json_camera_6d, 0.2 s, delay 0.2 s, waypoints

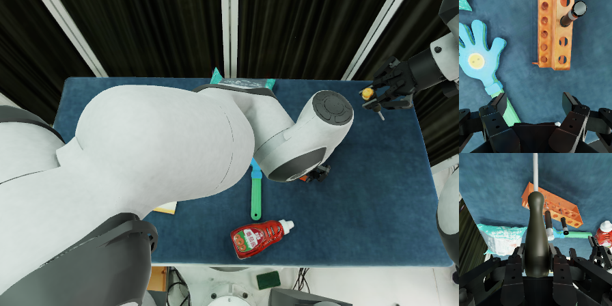R 342 -136 729, -60 33 73, 4 92 -38, 28. L 169 48 783, 1 37 93, 90 41 -17, 72. Camera 866, 0 -37 -93
{"right": {"position": [0.342, -0.136, 0.729], "rotation": [0.802, 0.199, 0.563, 0.039, 0.923, -0.383], "gripper": 0.028}, "left": {"position": [0.169, 0.048, 0.783], "rotation": [0.444, -0.833, 0.330, 0.896, 0.409, -0.173], "gripper": 0.072}}

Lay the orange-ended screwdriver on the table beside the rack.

{"right": {"position": [0.355, -0.122, 0.749], "rotation": [0.901, 0.150, 0.408, 0.018, 0.925, -0.380], "gripper": 0.000}, "left": {"position": [0.105, 0.033, 0.739], "rotation": [0.435, -0.835, 0.337, 0.901, 0.403, -0.164], "gripper": 0.072}}
